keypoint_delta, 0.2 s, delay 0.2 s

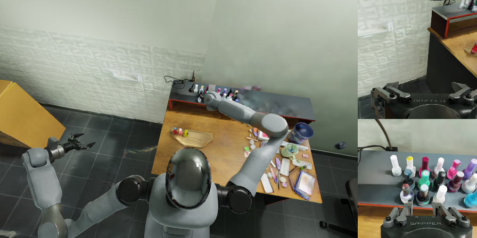R 225 1062 817, 6 78 62, 100 -1 -10, 37. L -517 1041 491, 45 59 67, 83 -1 -56, 102. Camera 1321, 2 85 52, 100 -2 0

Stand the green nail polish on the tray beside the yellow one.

R515489552500499502508499497
